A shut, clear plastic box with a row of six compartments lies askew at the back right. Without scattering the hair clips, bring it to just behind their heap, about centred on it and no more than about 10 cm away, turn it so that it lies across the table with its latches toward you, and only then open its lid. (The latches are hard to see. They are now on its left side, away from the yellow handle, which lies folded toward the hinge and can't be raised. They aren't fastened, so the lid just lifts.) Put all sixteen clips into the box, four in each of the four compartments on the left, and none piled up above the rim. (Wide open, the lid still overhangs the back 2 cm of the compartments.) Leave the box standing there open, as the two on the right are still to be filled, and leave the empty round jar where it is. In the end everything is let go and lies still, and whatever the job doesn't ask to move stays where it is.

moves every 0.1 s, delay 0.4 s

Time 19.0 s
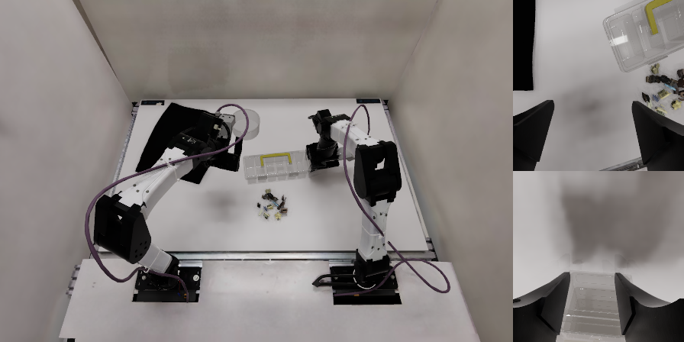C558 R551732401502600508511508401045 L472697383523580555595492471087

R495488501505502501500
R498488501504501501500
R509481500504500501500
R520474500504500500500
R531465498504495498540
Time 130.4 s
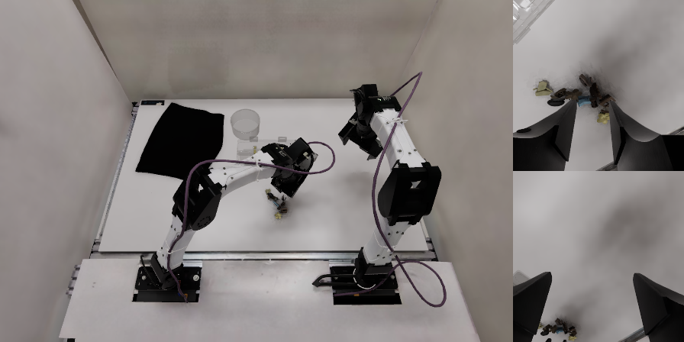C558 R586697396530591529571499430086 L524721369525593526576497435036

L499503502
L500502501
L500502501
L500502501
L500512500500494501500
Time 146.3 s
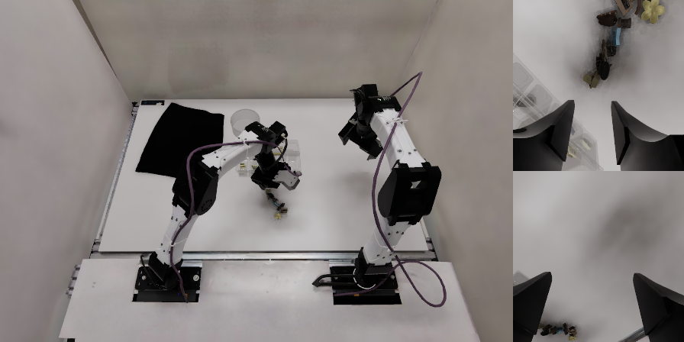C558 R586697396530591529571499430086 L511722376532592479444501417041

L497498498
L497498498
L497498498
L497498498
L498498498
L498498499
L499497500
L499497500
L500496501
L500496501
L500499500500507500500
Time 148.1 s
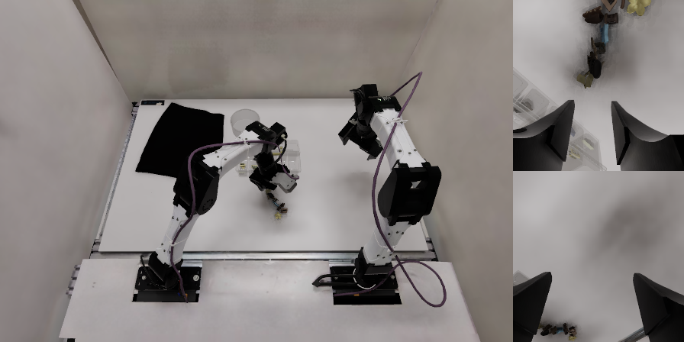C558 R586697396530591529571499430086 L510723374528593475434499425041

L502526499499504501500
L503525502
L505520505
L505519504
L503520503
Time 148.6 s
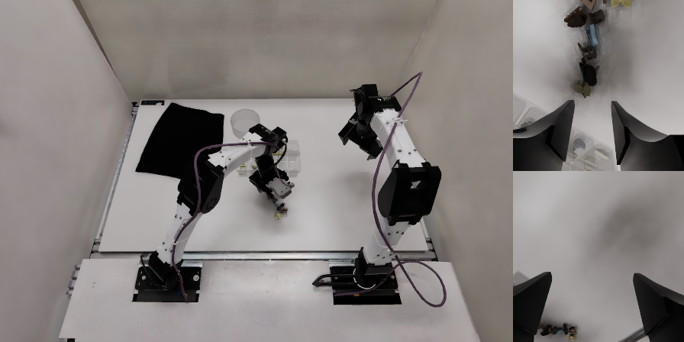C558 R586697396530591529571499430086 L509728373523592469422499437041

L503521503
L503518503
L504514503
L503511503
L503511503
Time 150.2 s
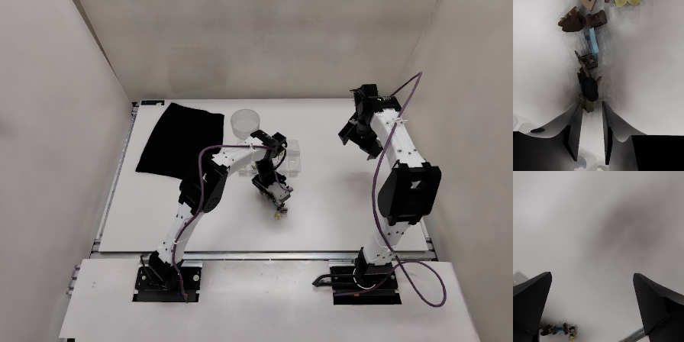C558 R586697396530591529571499430086 L510734374524592469421500438022

L501494501500498500494
L501477501501496500504
L501461502501494499500
L501444502501492499500
L503433504502487497500
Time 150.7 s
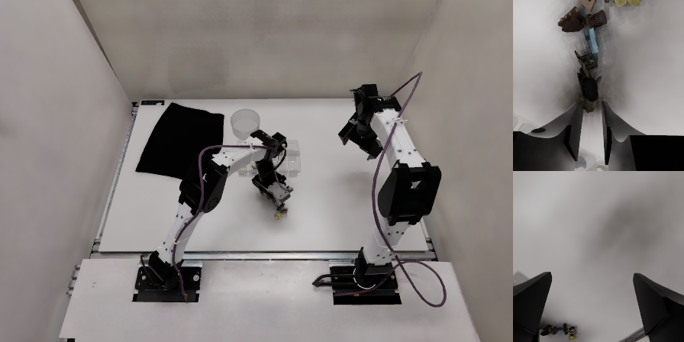C558 R586697396530591529571499430086 L510734374524592469421500438021

L501428503503483496500
L500432507502477495500
L501435512503474494500
L503446518503471493500
L502459519503469492500
L501469524503468492500
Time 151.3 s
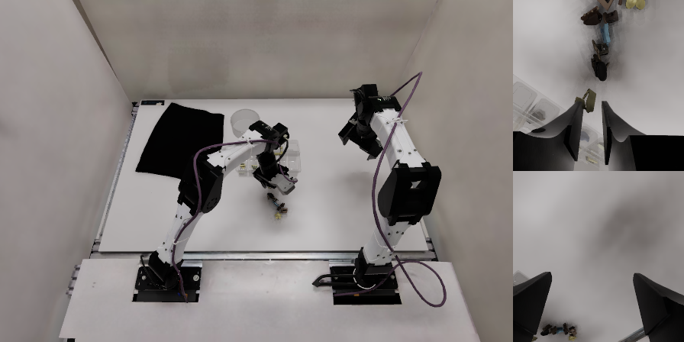C558 R586697396530591529571499430086 L511724375527592472426501433021

L503472530506468490500
L505476535507468490500
L506479538508468490500
L506479540509469491500
L505479539509471491500
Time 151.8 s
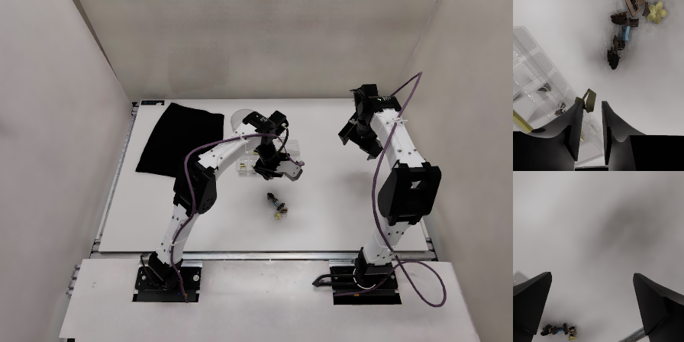C558 R586697396530591529571499430086 L512713379537592483450504413021

L504478535509474492500
L502478528508481493500
L501480524507485494500
L500483520507489495500
L498486519507490496500
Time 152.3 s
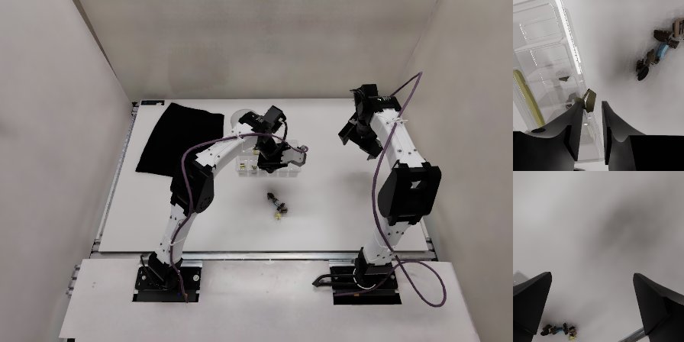C558 R586697396530591529571499430086 L515714388544590498479509403021

L498489519507491496500
L498488520507492496500
L499486521507492495500
L499484519507493496500
L498484517507493496500
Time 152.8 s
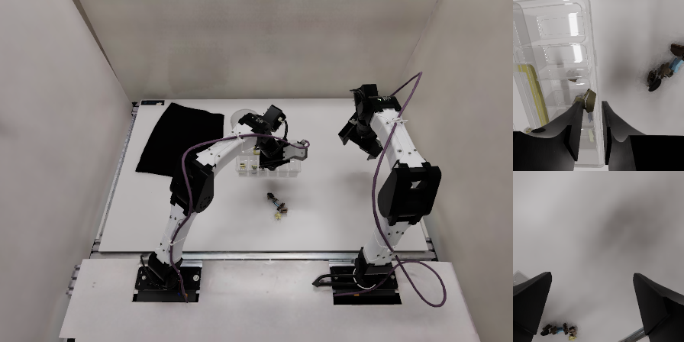C558 R586697396530591529571499430086 L516715391546589504490510401021

L498483515506494497500
L498483514506495497500
L499480514506495497500
L499480514506495497500
L498480514506495497500
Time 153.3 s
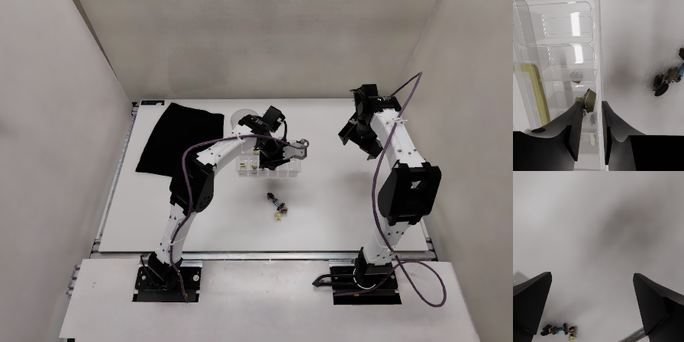C558 R586697396530591529571499430086 L516717393547588507494511401021

L499480515506495497500
L499480514506495497500
L499480514506495497500
L499480514506495497500
L499480514506495497500
L499480514506495497500
L499480514506496496500
L500480513506497496500
L502481510506498496500
L503483506505500497500
L504484504504500497500
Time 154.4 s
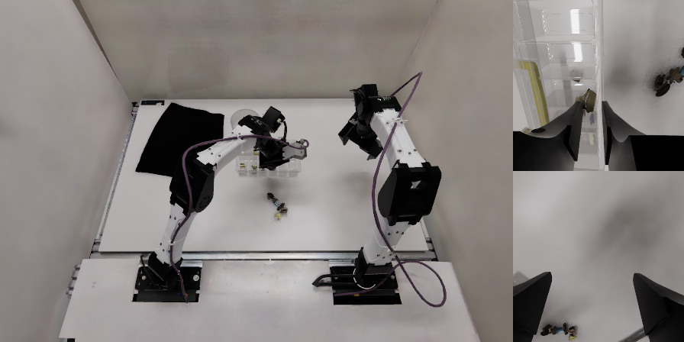C558 R586697396530591529571499430086 L515717393546588508495511401021

L504486503503500498500
L503486503503500498500
L503486503503500498500
L503488502503501498500
L503489501503501498500
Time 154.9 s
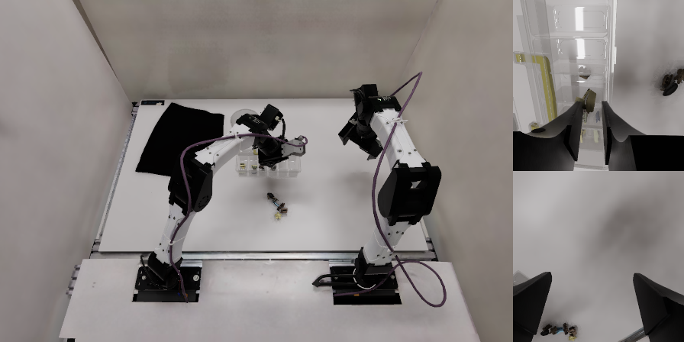C558 R586697396530591529571499430086 L514716396547588511498513401021

L503489501503501498500
L503489501503501498500
L502495502503500498500
L502501503503500498500
L502510504
L501519503
L501519503
L502518503
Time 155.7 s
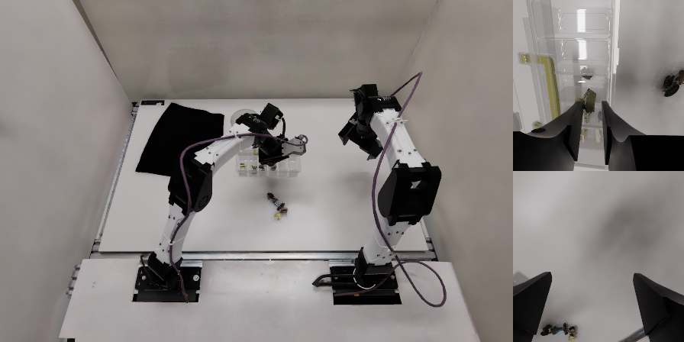C558 R586697396530591529571499430086 L515715396547587512499515401021

L503518503
L502520502
L501523500
L501524499
L502526499497500502500
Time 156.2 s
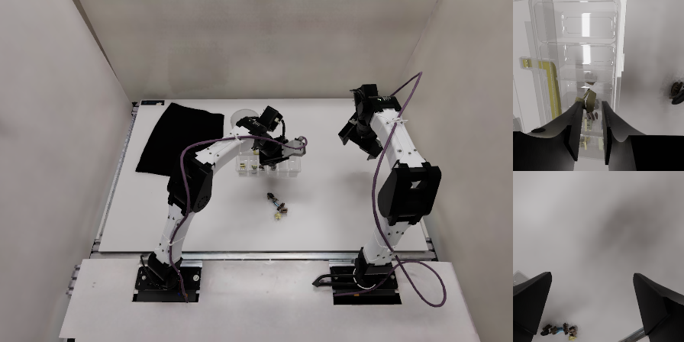C558 R586697396530591529571499430086 L516717398549586515499518402021

L502528498497500502500
L502527498497500502500
L501527497496500503500
L500527496496500503500
L499526496495500503500
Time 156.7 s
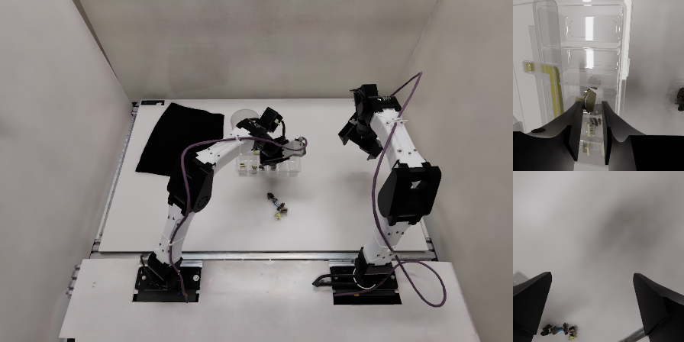C558 R586697396530591529571499430086 L517718399551585517499520402021

L499525496496500503500
L499525495496500503500
L500525495496501503500
L499525495495501503500
L499524495495501503500
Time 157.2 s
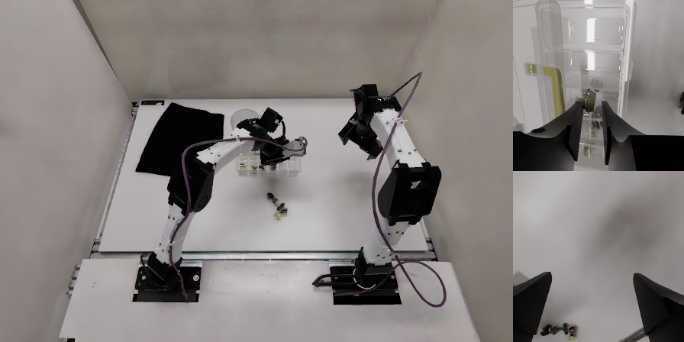C558 R586697396530591529571499430086 L517719399551584518500520402021

L499524495496501503500
L499524495496501503500
L499524495496501503500
L499524495496501503500
L499524495496501503500
L499522495496501503500
L500516496497501502500
L500507498
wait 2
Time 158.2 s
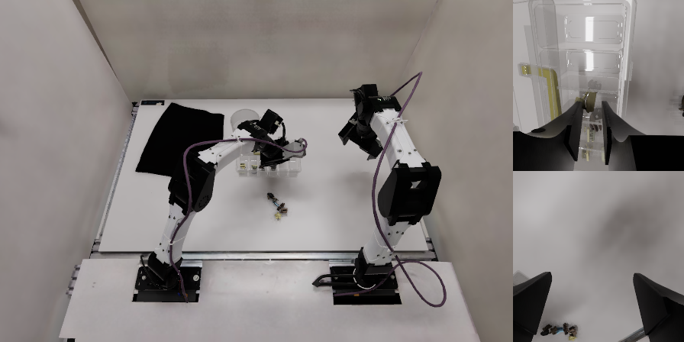C558 R586697396530591529571499430086 L517722399550585516500519402021

hold
L500499498499500500514
L500500498499500500506
hold
hold
hold
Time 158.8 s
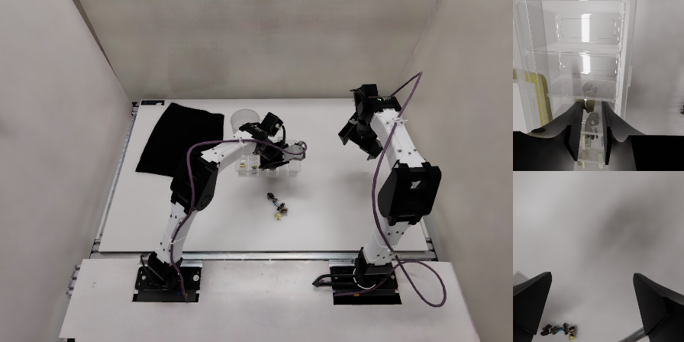C558 R586697396530591529571499430086 L516725399549586515500517401022

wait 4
L501480496
L502461493
L503445486498497501518
L505435480498495500518
L504451458496487501513
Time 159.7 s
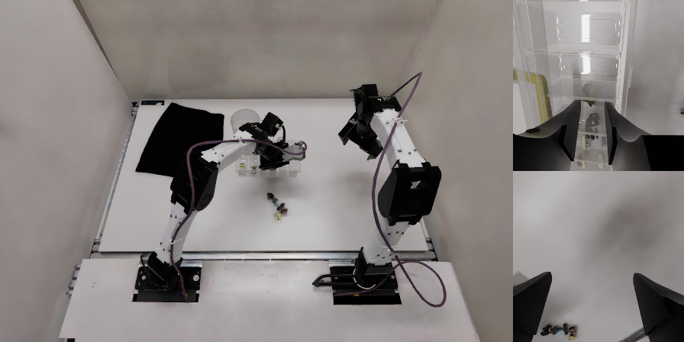C558 R586697396530591529571499430086 L516725399549586515500517401027

L502467439494480502500
L500476427494473502500
L503478428495469501500
L506482437498465500500
L506487443498463500500
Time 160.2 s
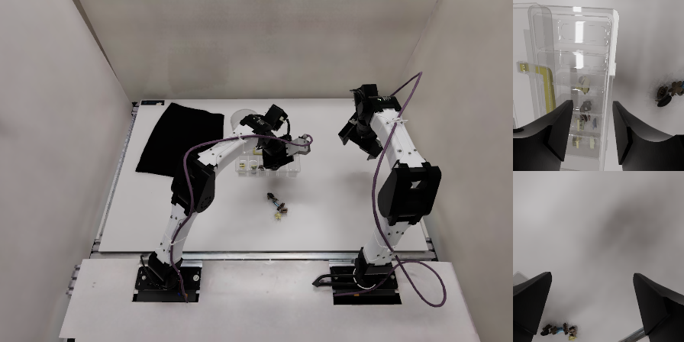C558 R586697396530591529571499430086 L518715392546588512505511401044

L504499453499464499500
L503509461499466499500
L503514477500471498500
L504514490502476496500
L507506501504483495500
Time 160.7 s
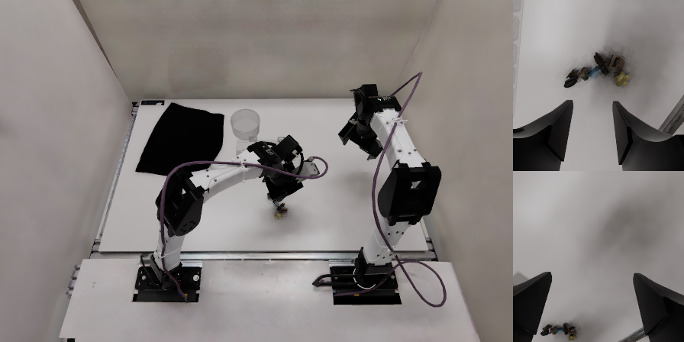C558 R586697396530591529571499430086 L518714361534593514534502406044

L507501506506489494500
L509494508506494494500
L508493507506497495500
L507490506506498496500
L506490506506499497500
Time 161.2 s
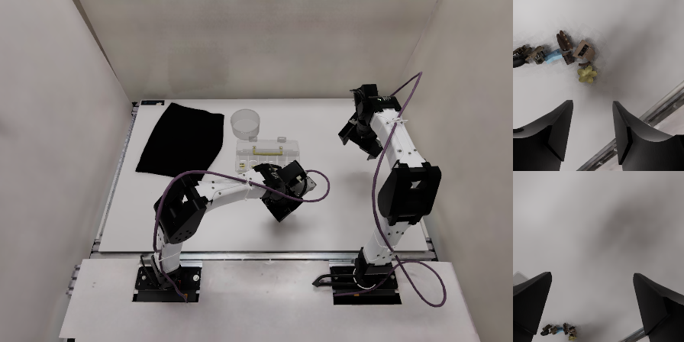C558 R586697396530591529571499430086 L516723350526595517558499419044

L505490505505499497500
L505490504505499497500
L505490504505499497500
L505490504505499497500
L504490504505499498500
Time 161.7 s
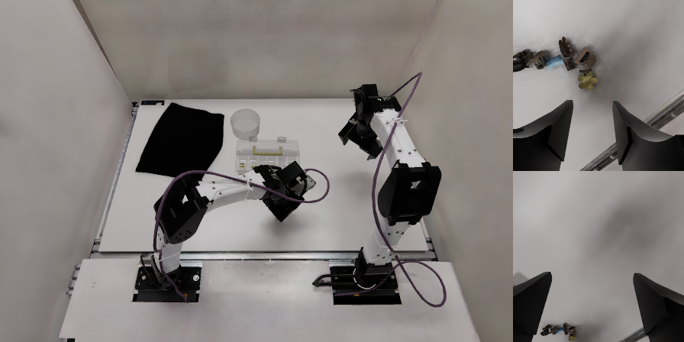C558 R586697396530591529571499430086 L518724350527594519561498421044

L504490504505499498500
L503491504504500498500
L503491504504500497500
L503491504504500497500
L503491504504500498500
L503490504503500498500
L503489504504500497500
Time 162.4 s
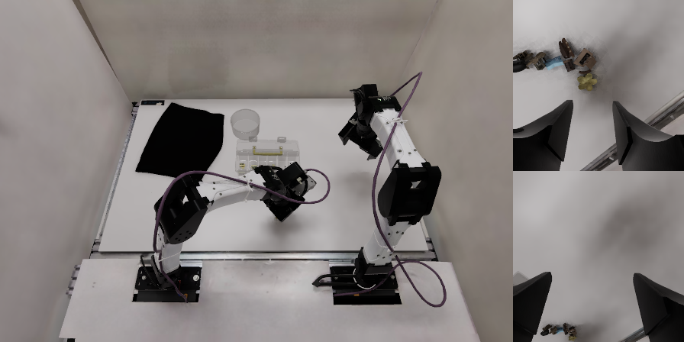C558 R586697396530591529571499430086 L518724350527594520561499421044

L503489504503500497500
L503489504503500497500
L503489504503500498500
L503489504504500498500
L503489504504500498500
L503489504503500498500
L503489504503500498500
L503489504503500497500
L503489504503500498500
L503489503503500498500
L503489504503500498500
L503489504503500497500
L503489504503500498500
L503489504503500498500
L503489504503500498500
L503489504503500498500
L503489504503500497500
L503489503503500498500
L503490503503500498500
L503490503503500498500
L503491503503500498500
L503491503503500498500
L503501502502500498500
L504511501502500497500
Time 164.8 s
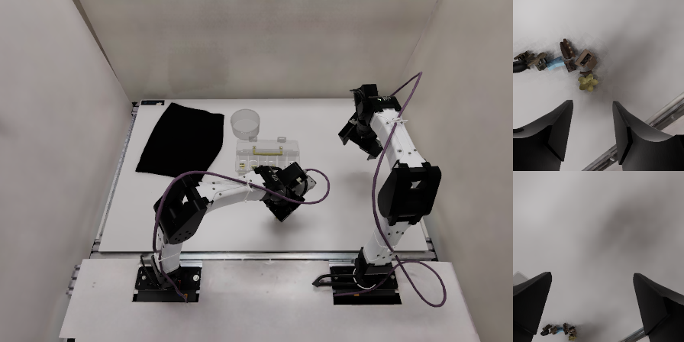C558 R586697396530591529571499430086 L518724351527594521561500421044

L504520500502500497500
L502527500
L504523501
L506519502
L506518502
L504520501
L502523500
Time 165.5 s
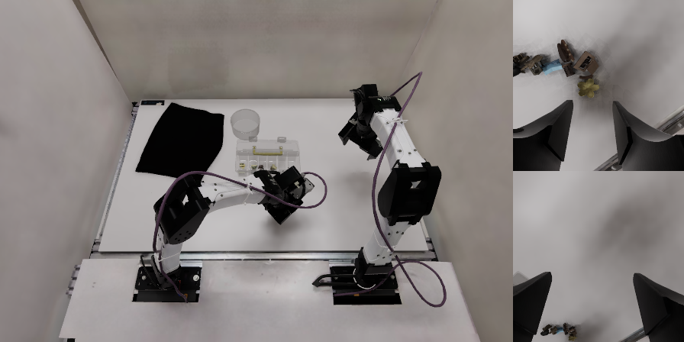C558 R586697396530591529571499430086 L517729350528594522561500421044

L500524499
L500521499
L500516499
L501513499
L500512499
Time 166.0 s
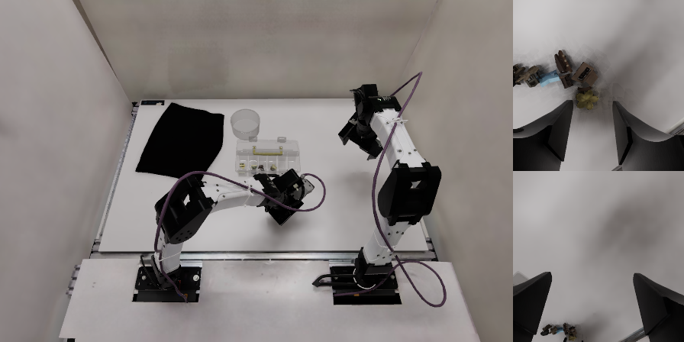C558 R586697396530591529571499430086 L519732351531592523561499421044

L499512498500500502494
L499512498499500502494
L498512498499500502488
L498512498499500503488
L498512498499500503488
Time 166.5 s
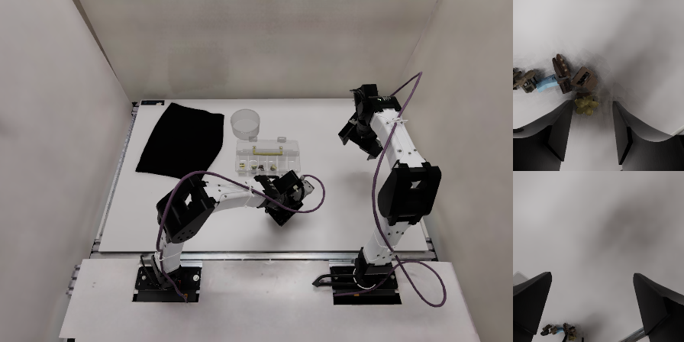C558 R586697396530591529571499430086 L519734351531592523561499421044

L498512498499500503488
L498512498499500502488
L498512499499500502488
L498512498499500502488
L498511498499500502494
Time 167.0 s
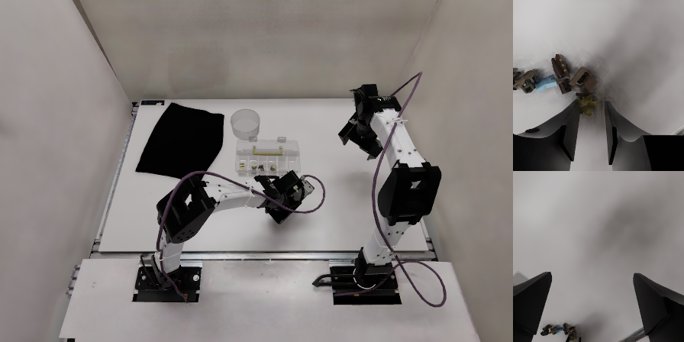C558 R586697396530591529571499430086 L519734351531592523561499421026

L498511498499500502494
L498495498500501502494
L498478498500503502504
L498463498501504503500
L499447499502506502500
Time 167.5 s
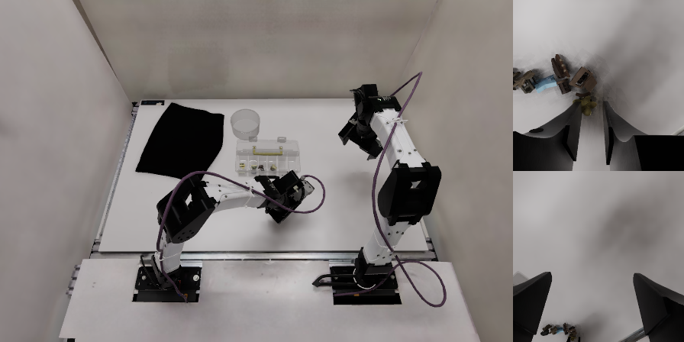C558 R586697396530591529571499430086 L519734351531592524561500421023

L498436504504511501500
L492431507506515501500
L481438518507520502500
L470447527508524503500
L463465535507523504500
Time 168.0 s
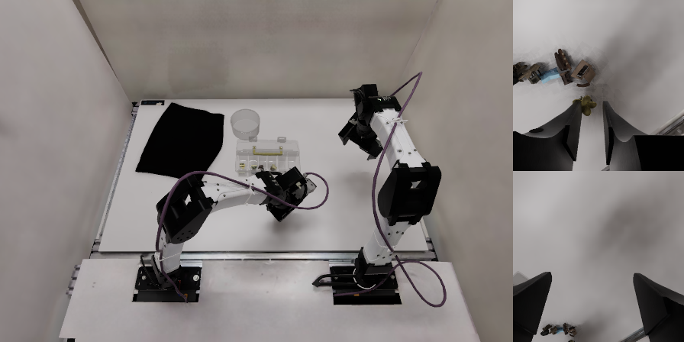C558 R586697396530591529571499430086 L519727351529593523560501420023

L462477539506521503500
L468485534505520502500
L473487532505520500500
L474487533505520499500
L476487533505519498500
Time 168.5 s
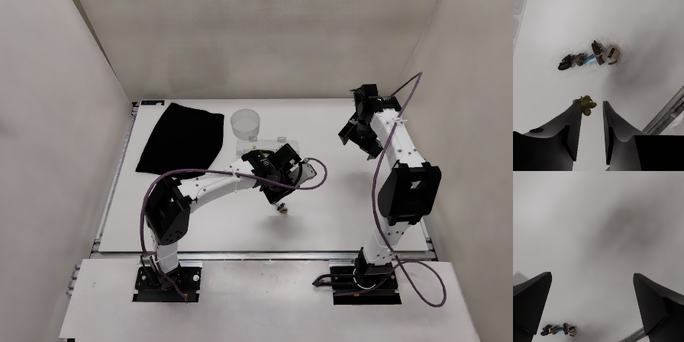C558 R586697396530591529571499430086 L513710360532591524543509410023

L475488534505518498500
L476488535506519498500
L478489534505519498500
L479492534505518499500
L481497531504517499500
